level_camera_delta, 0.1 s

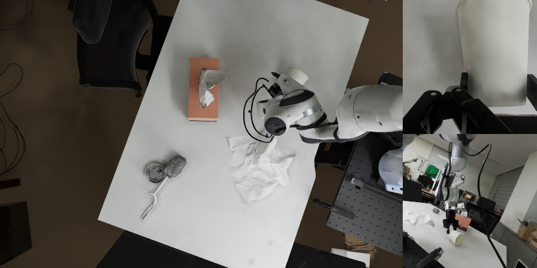R 352 1216 242, 34 80 50, 81 1 -59, 64. Camera 1269, 0 100 5, 100 0 0

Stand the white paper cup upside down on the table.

R505492494499500498499
